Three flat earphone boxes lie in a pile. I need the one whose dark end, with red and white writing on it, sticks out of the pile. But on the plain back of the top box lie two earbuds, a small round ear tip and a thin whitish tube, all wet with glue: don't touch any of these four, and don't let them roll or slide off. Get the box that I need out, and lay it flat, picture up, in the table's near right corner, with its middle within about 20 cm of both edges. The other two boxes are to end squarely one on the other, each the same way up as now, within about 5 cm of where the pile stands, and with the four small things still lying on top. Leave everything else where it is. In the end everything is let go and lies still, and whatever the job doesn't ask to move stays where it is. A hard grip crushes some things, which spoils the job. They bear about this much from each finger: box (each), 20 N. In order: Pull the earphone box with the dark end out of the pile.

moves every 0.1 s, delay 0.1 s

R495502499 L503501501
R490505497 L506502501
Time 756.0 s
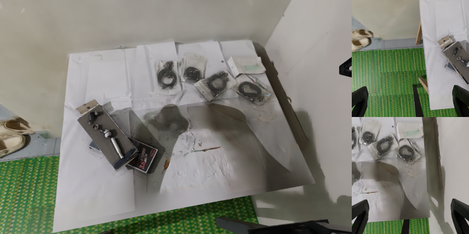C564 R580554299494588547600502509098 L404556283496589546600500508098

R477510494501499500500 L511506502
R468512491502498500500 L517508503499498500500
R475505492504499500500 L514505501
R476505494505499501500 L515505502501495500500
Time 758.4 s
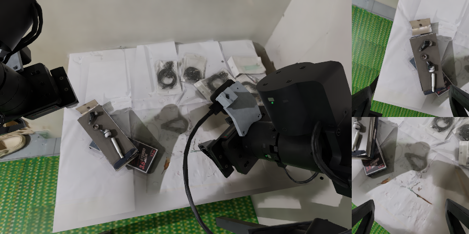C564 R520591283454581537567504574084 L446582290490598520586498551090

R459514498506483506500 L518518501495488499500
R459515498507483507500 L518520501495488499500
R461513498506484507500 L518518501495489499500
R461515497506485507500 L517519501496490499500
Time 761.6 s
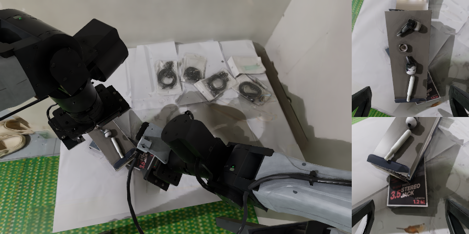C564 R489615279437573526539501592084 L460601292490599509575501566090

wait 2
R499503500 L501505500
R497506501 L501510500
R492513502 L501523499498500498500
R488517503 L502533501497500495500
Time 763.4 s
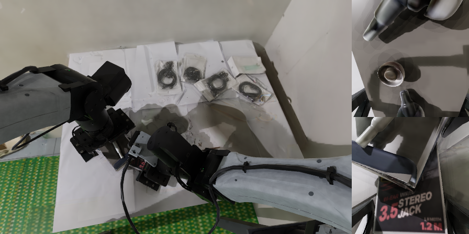C564 R483631281439575526539501592083 L461624290496600500575502566089

R493495504501500502495 L500505505502501499495
R494495504501500501495 L499504504502501499495
R494495504501500501495 L499503504502501499495
R494495504501500501495 L499502504501501499495
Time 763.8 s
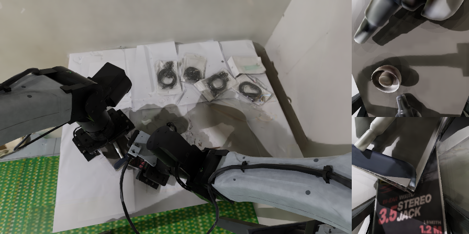C564 R483630281438574526539501592077 L461625290497600501575502566083

R495496503501500501495 L499501504502501499495
R498498502500500501495 L499501503501501500495
R500500500500500500495 L499501502501500500495
R500500500500500500495 L499500501500500500495
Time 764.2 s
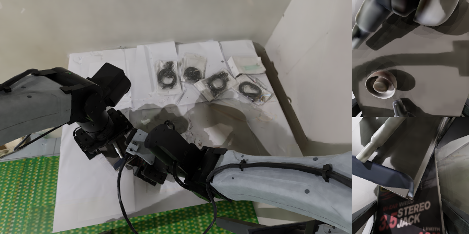C564 R482629282437573526539501592070 L461626291498600502575501566076

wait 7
L500499500
L500498500
R500500500500500500495 L500495500500500501495
R500500500500500500508 L500492500500500501508
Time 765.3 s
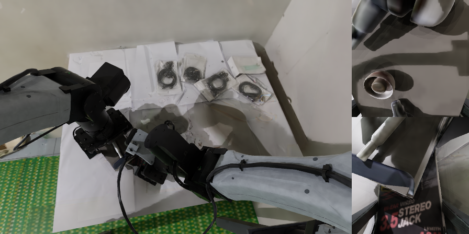C564 R482629282437573526539501592069 L461626291498600502575501566076

L500490500
L500487501
L501485502
L501486503
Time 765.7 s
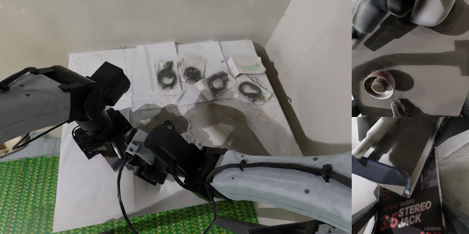C564 R482629282437573526539501592069 L461624290497600500575502566076

L501488502
L501489502
L502490502
L502490503
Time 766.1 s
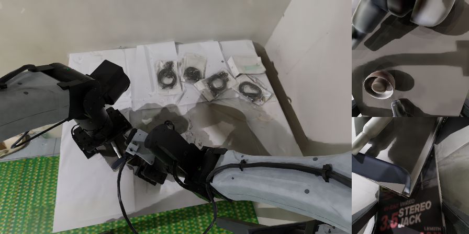C564 R482629282437573526539501592069 L460624290497600500575503566076

L502490503
L502491503
L501492502
L501494501
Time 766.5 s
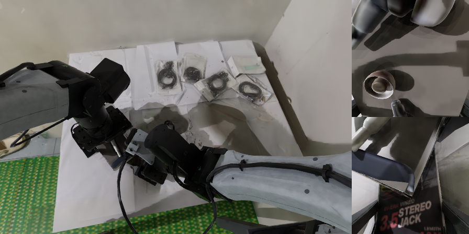C564 R482629282437573526539501592069 L460623290496600500575503566076

L502495501
L502496501
L501498501
hold
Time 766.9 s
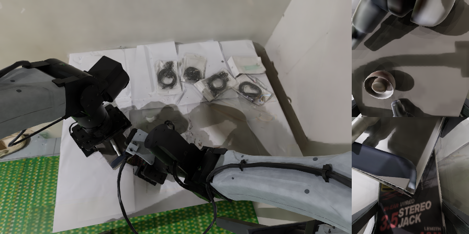C564 R482629282437573526539501592069 L460621291497600501575502566076

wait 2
R504499499
R508498497
R519496494
R529493491
R540493488500501500500
R543494489500502500500
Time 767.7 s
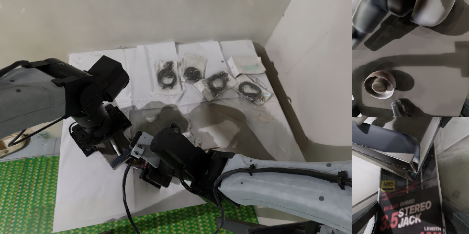C564 R490629278438574527540501592069 L460621291497600501575502566076

R544495493500505501500
R543495495501507501500
R543495497501511502500
R544494500501514502500
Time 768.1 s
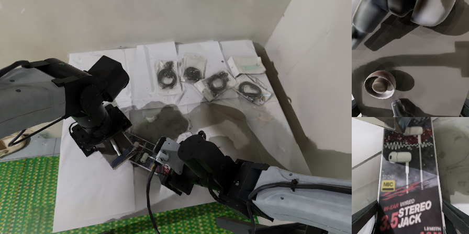C564 R503629275441575530546501589069 L460621291497600501575502566076

R544494503501518502500
R545494505502521502500
R546493505501524501500
R549493505500526500500
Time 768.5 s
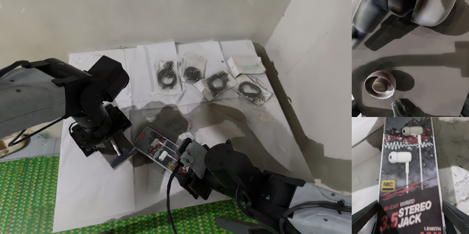C564 R515626276445572542562501579069 L460621291497600501575502566076

R550490506499528499500 L501501500
R552491506499529498500 L500502500
R555496504498530497500 L500505500
R558502503496530496500 L500508500
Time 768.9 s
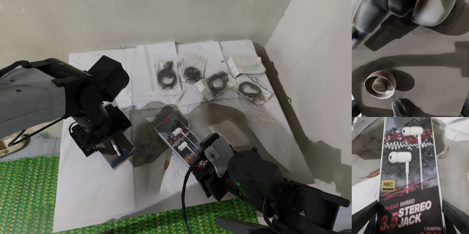C564 R524619278454569555577502563069 L460621291497600501575502566076

R561509503496530495500 L500511500
R561511503496529495500 L500514499
R560513502496527495500 L499518497
R558512502497524496500 L499521497
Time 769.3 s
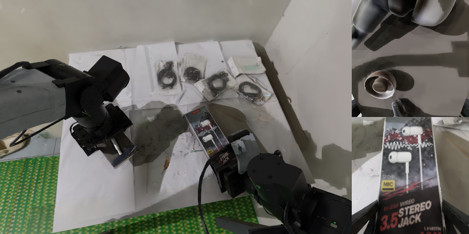C564 R539618280471571564592502540069 L461622292498600503575500566076

R556513502497521496500 L499522497
R552515501498517496500 L499523497
R537514498497511496500 L498521497
R529516497497505497500 L498522496497500501500
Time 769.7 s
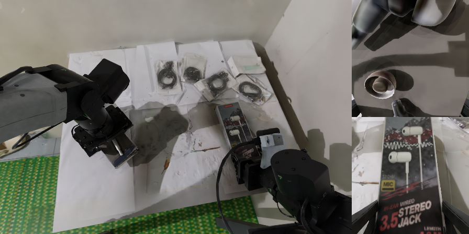C564 R555619282486571569598502518069 L461624292498600505575498566076

R523516497498502498500 L497522495497500501500
R523517498498502498500 L498522494497500501500
R514513497 L498520494496500502500
R508510499 L498518495496500502500
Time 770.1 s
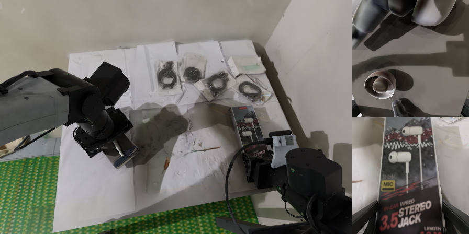C564 R562624282491573567599500513069 L461626292499600505575498566076

R505510500501497500500 L498518495496500502500
R505510501502497500500 L498517496497500501500
R504509501502497501500 L498517496497500501500
R503507502502498501500 L498517495496500501500
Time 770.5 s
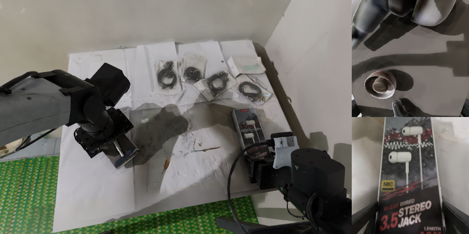C564 R564626282491574567599500513069 L461627292499600505575497566076

R502508502502498501500 L498517494496500502500
R500509501502497500500 L498516493496500502500
R500508501 L497516493496500502500
R500504501 L497514494496500502500
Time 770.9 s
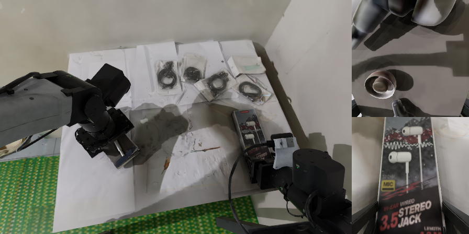C564 R565629282491574567599500514069 L461629292498600504575499566076

R500501502 L498508496
L500503499
hold
R501502500
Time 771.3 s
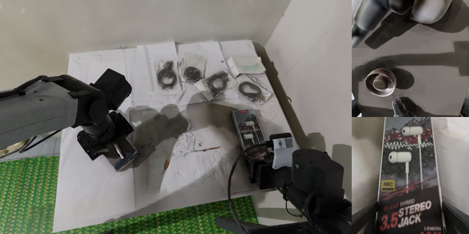C564 R565629282490573567599500515069 L460630291497600502575501566076

hold
R500501501
R499502501
R500503500
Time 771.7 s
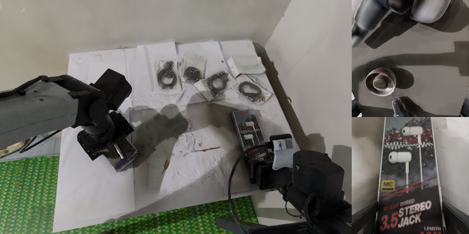C564 R565629283489572569599500515069 L460631291497600502575501566076

R500504500
R500506499
R501507498
R500500500500500500500
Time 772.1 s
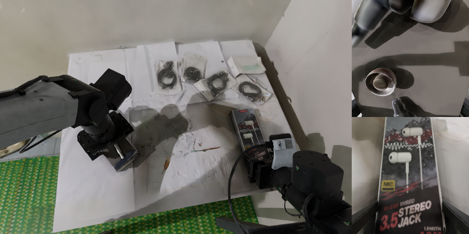C564 R565629283489571569599500516069 L460631291497600502575501566076

R500500500
hold
R500502499
R501502498499500500529 L500500500500500500523
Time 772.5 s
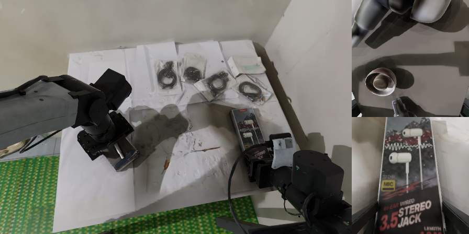C564 R565629284489571570599500516075 L460631291497600502575501566080

R501502499499500500529 L500500500500500500523
R501502498499500500517 L500499500500500500514
R500502498
R500502498
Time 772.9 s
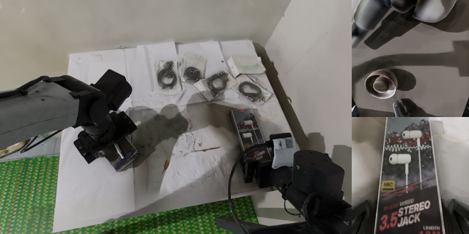C564 R565629283489571570599500516097 L460631291497600501575502566097

R500502499
R500497499 L500494501
R500493499 L500489501
R500482499 L501477500
R500471500 L501464500
R499456502 L503448500503500501500
R500450500 L503435499505499502500
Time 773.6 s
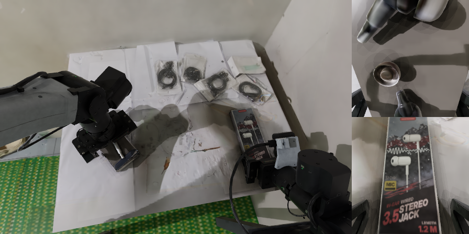C564 R564621284488569572599501516097 L461626291496600501575503566097

R501457496496500499500 L503436495506499504500
R502465492495500498500 L502442491506499506500
R502477491494500498500 L498458488503499506500
R502484492495500499500 L496469489502498505500
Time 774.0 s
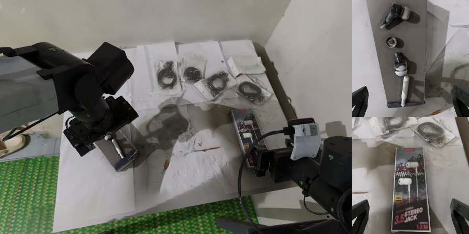C564 R564608285488570571599500516097 L463609290493600507576501565097

R502490495497501499500 L495479493501498503500
R501494496 L496483496
R500494498 L498485499
R501493500 L499485500503499500500
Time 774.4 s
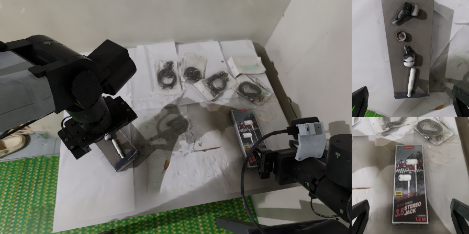C564 R565608283489572569599500516097 L462608289491599505575503566097

R500492501 L500486501504500500500
R500491502 L500486501504500500500
R500492502 L500487501503500499500
R500495501 L500491501
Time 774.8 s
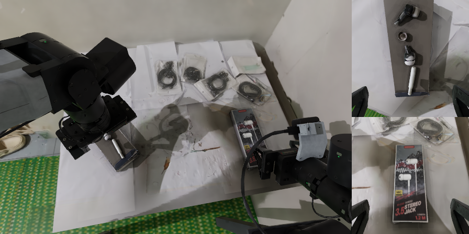C564 R565606284489571569599500516097 L462605289491599508575502566098

R501499500 L500497500
hold
L499502500
L500502500
